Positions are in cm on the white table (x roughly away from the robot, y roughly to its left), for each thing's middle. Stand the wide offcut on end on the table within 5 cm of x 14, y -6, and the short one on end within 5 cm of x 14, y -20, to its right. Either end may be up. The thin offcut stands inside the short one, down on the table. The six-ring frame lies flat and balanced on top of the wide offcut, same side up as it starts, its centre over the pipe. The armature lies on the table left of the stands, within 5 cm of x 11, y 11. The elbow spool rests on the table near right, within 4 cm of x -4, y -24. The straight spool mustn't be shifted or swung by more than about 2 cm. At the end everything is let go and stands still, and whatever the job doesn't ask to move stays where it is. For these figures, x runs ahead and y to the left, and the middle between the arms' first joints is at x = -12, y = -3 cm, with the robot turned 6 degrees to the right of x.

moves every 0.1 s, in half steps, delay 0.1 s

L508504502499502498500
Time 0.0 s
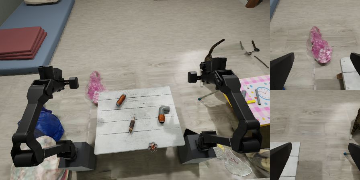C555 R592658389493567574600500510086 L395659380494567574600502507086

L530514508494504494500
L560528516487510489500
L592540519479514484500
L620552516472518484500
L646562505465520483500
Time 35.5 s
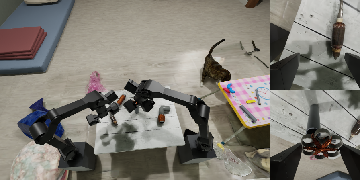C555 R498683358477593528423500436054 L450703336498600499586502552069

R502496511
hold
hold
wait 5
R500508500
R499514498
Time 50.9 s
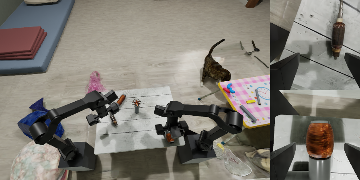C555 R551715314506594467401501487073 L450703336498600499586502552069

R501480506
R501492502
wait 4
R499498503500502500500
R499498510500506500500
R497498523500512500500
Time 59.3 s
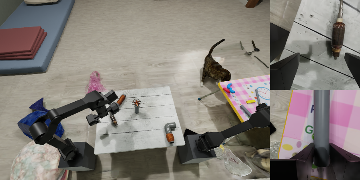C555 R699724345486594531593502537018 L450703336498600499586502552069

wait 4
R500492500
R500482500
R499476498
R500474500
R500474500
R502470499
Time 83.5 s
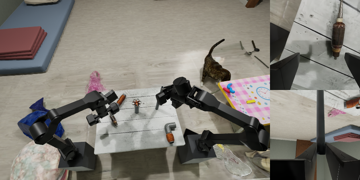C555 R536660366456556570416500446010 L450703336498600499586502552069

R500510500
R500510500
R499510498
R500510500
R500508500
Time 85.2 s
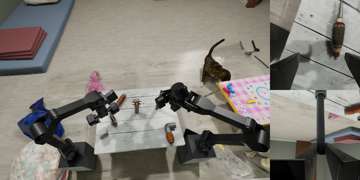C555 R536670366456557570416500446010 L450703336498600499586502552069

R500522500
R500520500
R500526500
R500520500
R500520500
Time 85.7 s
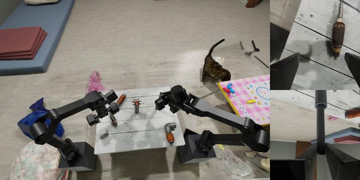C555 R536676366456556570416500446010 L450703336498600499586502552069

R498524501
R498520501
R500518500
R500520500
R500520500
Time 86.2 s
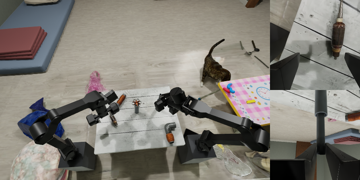C555 R536680366456556570416500446010 L450703336498600499586502552069

R500518500
R500516500
R500518500
R500510500
R500510500
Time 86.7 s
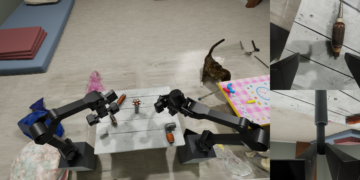C555 R536684366456556570416500446010 L450703336498600499586502552069

R500510500
R500514500
R500512500
R500510500
R500510500
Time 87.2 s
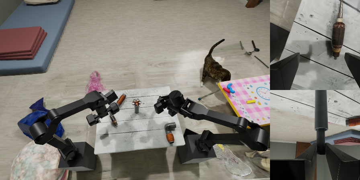C555 R536686366456556570416500446010 L450703336498600499586502552069

R500512500
R500512500
R500512500
R500510500
R500510500
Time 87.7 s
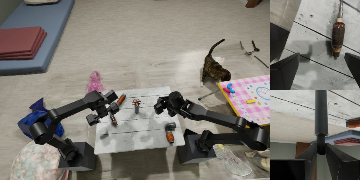C555 R536688366456556570416500446010 L450703336498600499586502552069

R500508500
R499508498
R500508500
R500508500
R500504500
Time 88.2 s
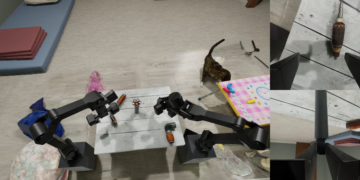C555 R536690366455556570416500446010 L450703336498600499586502552069

hold
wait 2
R500502500500500500515
R500502500500500500515
R500500500500500500519
R500498500501500502506
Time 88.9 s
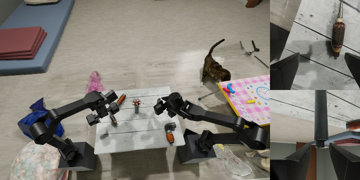C555 R536690366455556570416500446028 L450703336498600499586502552069

R502492496501500502523
R505486493500500500517
R506482490500500500525
R507480489500500500514
R508482486500500500510
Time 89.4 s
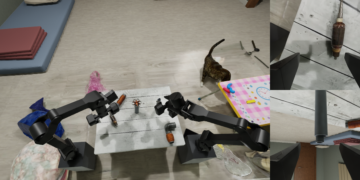C555 R537688364455556570416500446065 L450703336498600499586502552069

R510480485
R511480482
R511478482
R507486489
R506486487
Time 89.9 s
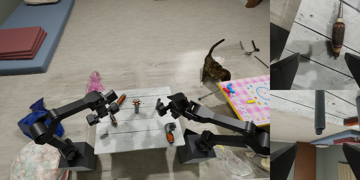C555 R539683360455556570416500446069 L450703336498600499586502552069

R511484482
R510486485
R510486485
R512484484
R511484482
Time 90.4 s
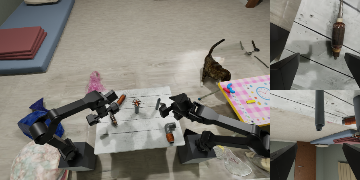C555 R542680357455556570416500446069 L450703336498600499586502552069

R507490492
R501496497
hold
hold
hold
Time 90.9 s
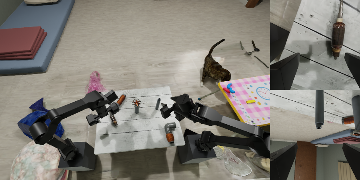C555 R543678355456556570416500446069 L450703336498600499586502552069

hold
hold
hold
hold
hold
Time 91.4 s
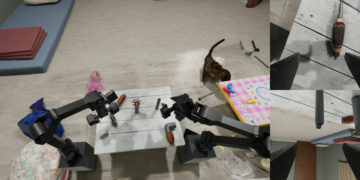C555 R543678355455556570416500446069 L450703336498600499586502552069

hold
hold
hold
hold
hold
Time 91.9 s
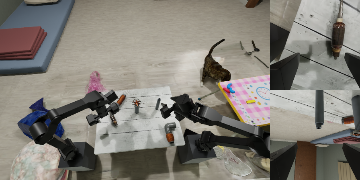C555 R543678355455556570416500446069 L450703336498600499586502552069

done
